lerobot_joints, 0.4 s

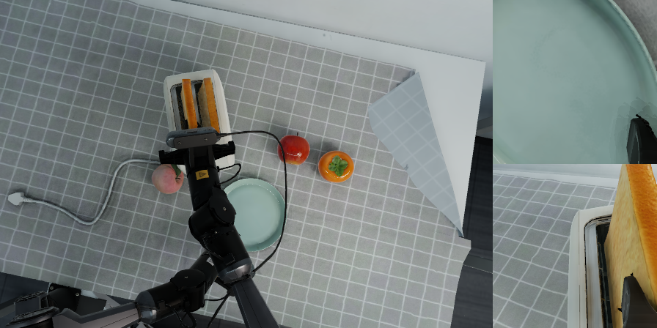R joints 39 112 -93 -31 18 47, 471 43 209, 75 41 -52, 37 -91 -19, 12. L joints -64 114 -71 28 33 33, 239 -75 21, 39 -20 -90, -78 45 -44, 5. Camera 348 -94 922, 10 2 -99, 21 -98 1
{"right_j1.pos": 38.5, "right_j2.pos": 111.7, "right_j3.pos": -92.7, "right_j4.pos": -31.4, "right_j5.pos": 17.8, "right_j6.pos": 47.1, "right_grip.pos": 12, "left_j1.pos": -63.8, "left_j2.pos": 114.2, "left_j3.pos": -71.0, "left_j4.pos": 27.8, "left_j5.pos": 33.2, "left_j6.pos": 32.5, "left_grip.pos": 5}

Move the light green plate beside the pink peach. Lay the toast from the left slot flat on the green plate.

{"right_j1.pos": 37.5, "right_j2.pos": 109.5, "right_j3.pos": -98.5, "right_j4.pos": -20.9, "right_j5.pos": 24.5, "right_j6.pos": 35.4, "right_grip.pos": 9, "left_j1.pos": -65.7, "left_j2.pos": 111.7, "left_j3.pos": -72.4, "left_j4.pos": 26.3, "left_j5.pos": 37.1, "left_j6.pos": 32.7, "left_grip.pos": 0}
